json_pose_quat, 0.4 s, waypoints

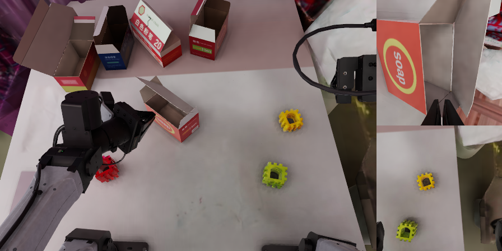R 277 -273 301, 46 0 -89, 0 -100 0, 98. L 302 130 133, 63 -53 -56, 44 -36 83, 6. Camera 2 -6 722, 42 7 -90, 3 -100 -6
{"right": {"position": [0.277, -0.273, 0.301], "rotation": [0.001, 0.971, -0.001, 0.239], "gripper": 0.098}, "left": {"position": [0.302, 0.130, 0.133], "rotation": [0.424, 0.800, 0.378, 0.195], "gripper": 0.006}}

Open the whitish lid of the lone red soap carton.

{"left": {"position": [0.320, 0.120, 0.129], "rotation": [0.433, 0.790, 0.378, 0.215], "gripper": 0.005}}
